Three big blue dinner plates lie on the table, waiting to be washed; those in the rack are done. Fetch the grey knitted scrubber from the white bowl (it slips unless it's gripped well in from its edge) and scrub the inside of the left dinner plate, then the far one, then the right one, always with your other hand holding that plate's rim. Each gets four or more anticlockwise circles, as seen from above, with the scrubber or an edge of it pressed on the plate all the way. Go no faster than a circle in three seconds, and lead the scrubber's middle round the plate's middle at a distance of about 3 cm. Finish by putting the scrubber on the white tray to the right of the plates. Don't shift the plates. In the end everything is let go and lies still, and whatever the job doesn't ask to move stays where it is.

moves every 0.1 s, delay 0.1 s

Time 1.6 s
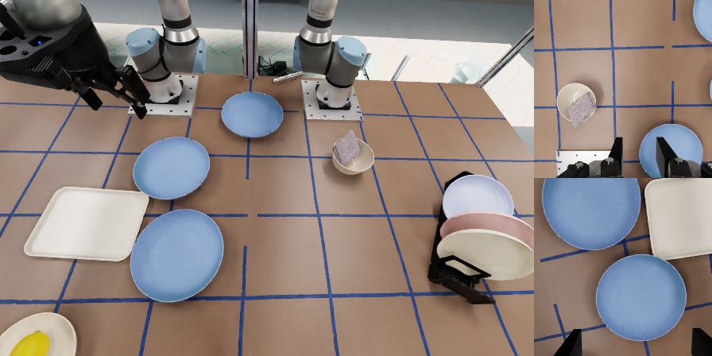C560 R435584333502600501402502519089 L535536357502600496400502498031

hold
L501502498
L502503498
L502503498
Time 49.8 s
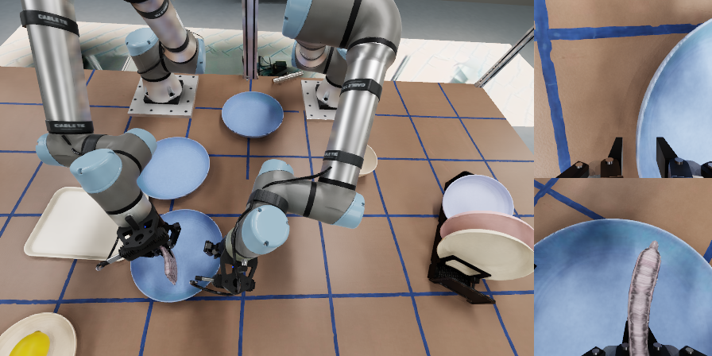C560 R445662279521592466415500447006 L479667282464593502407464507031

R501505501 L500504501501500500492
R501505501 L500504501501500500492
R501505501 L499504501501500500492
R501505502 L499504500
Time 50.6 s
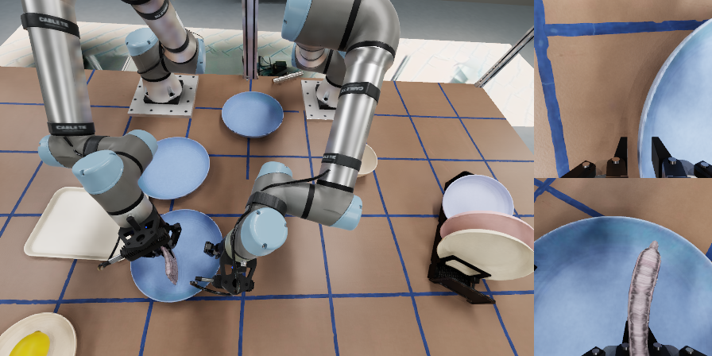C560 R445663279521592466415500447006 L479669283464593503407464507010

R500505501 L500500499499500500490
R500504501 L500500500500500500494
R500503501 L500500500500500499494
R500502501 L501500501500500499494
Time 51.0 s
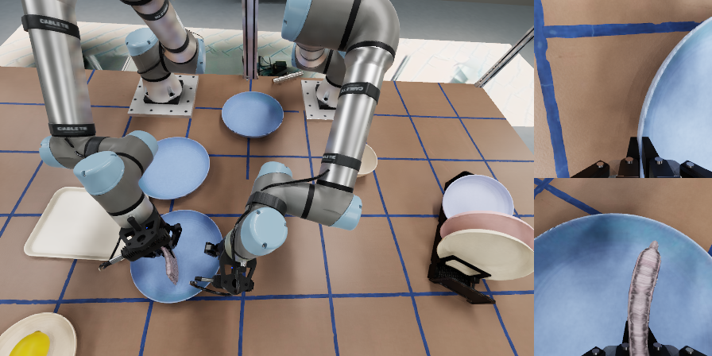C560 R445664279521592466415500447006 L479668282464593503407464507005

R501502501
hold
hold
hold
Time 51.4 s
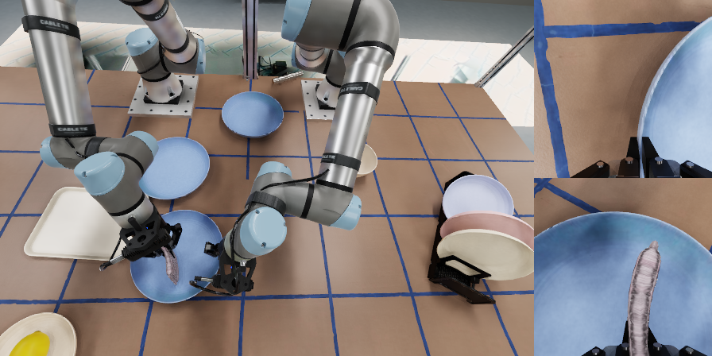C560 R445664280521592467415500447006 L479668282464593503407464507005

R506500499
R512500498
R518501497
R520500496
R521500500
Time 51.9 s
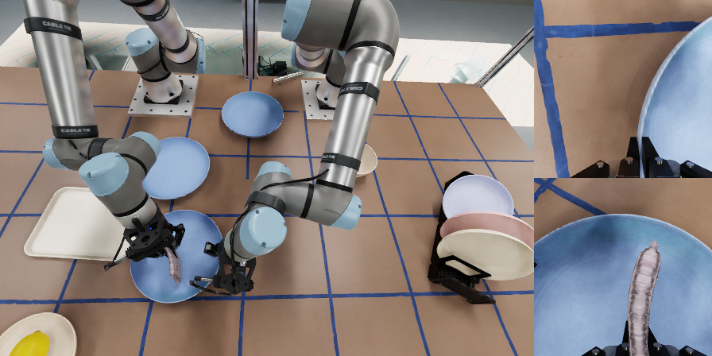C560 R448664280521592467415500447006 L479669282464593502407464507005

R521500504
R521500509
R520500511
R516501515
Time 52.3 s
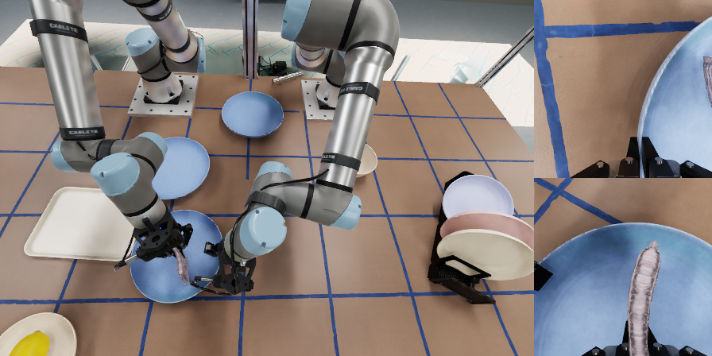C560 R453665280521592466415500447006 L479669282464593502407464507005

R513500519
R509500522
R507500522
R502500523
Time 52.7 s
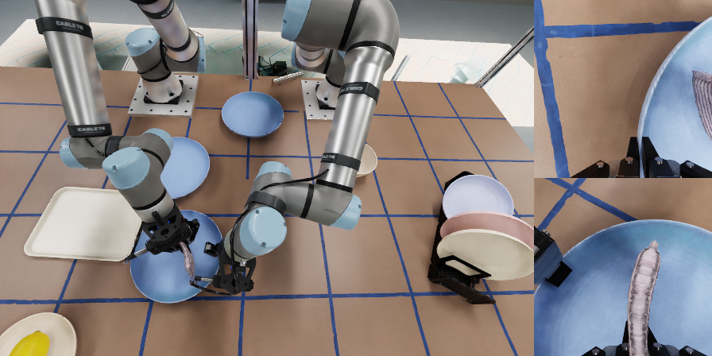C560 R456665284521592466415500447006 L479669282465593502407464507005

R497500523
R493500523
R490500522
R485500518
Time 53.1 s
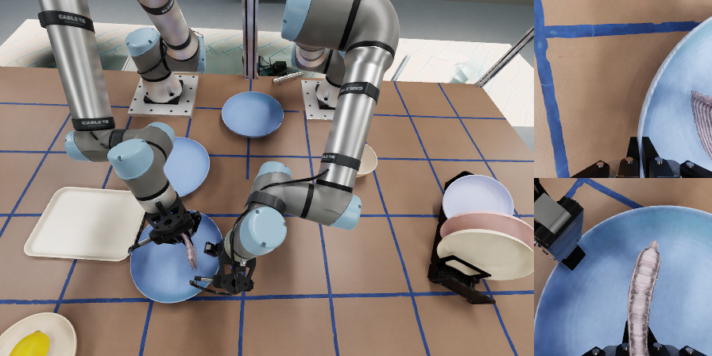C560 R456665290521592466415500447006 L479669282465593502407464507005

R482500514
R479500511
R478499509
R478499503
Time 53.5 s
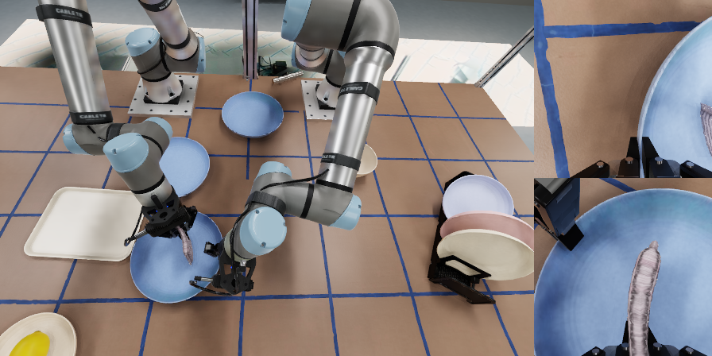C560 R452665293521592467415500447006 L479669282465593502407464507005

R477499499
R477499494
R478499492
R481499488
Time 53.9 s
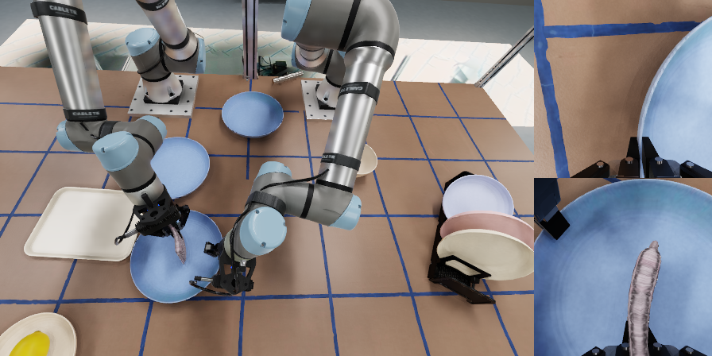C560 R447665293521592467415500447006 L479669282465593502407464507005

R484499484
R487500480
R489500480
R494500478
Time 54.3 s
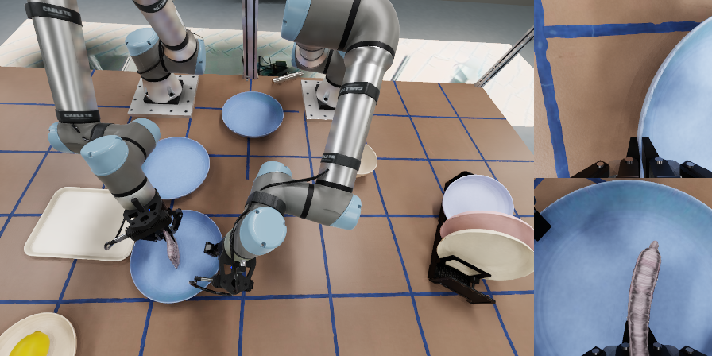C560 R443665290521592467415500447006 L479669282465593502407464507005

R499500478
R503500477
R505500478
R510500481
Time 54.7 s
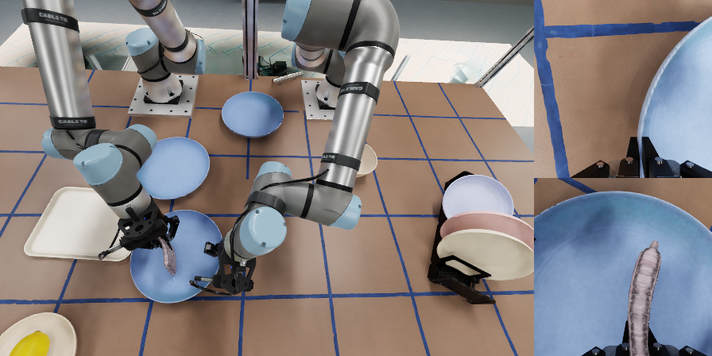C560 R442665284521592467415500447006 L479669282465593502407464507005

R514500484
R518500486
R519500489
R521500494
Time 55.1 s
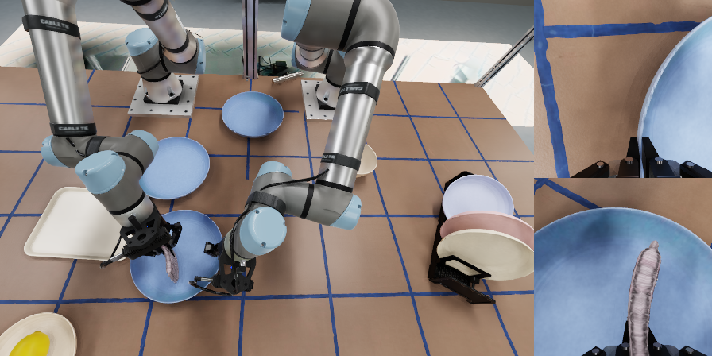C560 R445665280521592466415500447006 L479669282465593502407464507005

R522500499
R523500502
R522500505
R520500509
